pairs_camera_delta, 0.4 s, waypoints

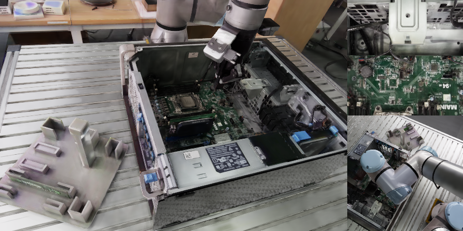R 121 -83 592, -13 67 73, 29 73 -62, 2. Camera 489, 13 -67 -73

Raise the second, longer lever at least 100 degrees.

position x=+7 y=+0 z=+3 rotation rx=+0.2 ry=+0.3 rz=+0.0 grip=-2
